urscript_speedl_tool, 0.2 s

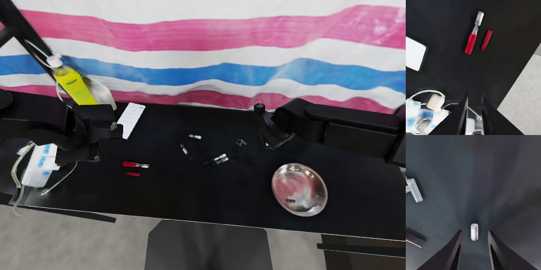R 221 537 273, -1 100 1, 85 0 52, 33. L -281 435 186, 0 100 0, 24 0 -97, 17. Base. Camera 556, 0 87 50, 100 0 0

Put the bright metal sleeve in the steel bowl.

speedl(in_tool([0.007, 0.002, 0.007, 0.00, 0.00, 0.00]), a=5) # right
rq_move(171) # right
speedl(in_tool([0.000, 0.000, 0.000, 0.00, 0.00, 0.00]), a=5) # left
rq_move(211) # left
set_base([0.000, 0.000, 0.00])
